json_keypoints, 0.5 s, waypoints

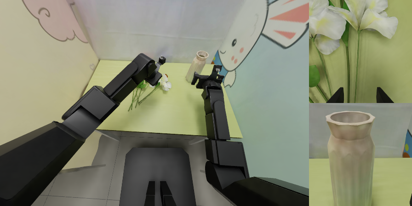R 630 -255 156, 98 -9 -16, -9 -100 1, 99. L 592 30 130, 26 -20 -94, -68 -73 -3, 32. Base. Camera 217 25 550, 49 0 -87, 0 -100 0
{"right": {"points": [512.2, -244.1, 175.7, 635.4, -195.5, 155.7, 624.8, -314.3, 157.1]}, "left": {"points": [560.6, 54.5, 242.9, 574.2, 11.1, 128.9, 609.3, 48.9, 130.4]}, "base": [0.0, 0.0, 0.000]}

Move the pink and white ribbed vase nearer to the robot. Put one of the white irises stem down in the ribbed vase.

{"right": {"points": [515.1, -237.3, 173.8, 637.9, -187.6, 153.7, 628.2, -306.4, 154.1]}, "left": {"points": [584.5, 40.2, 228.7, 590.9, 2.0, 113.2, 620.8, 31.6, 112.7]}}
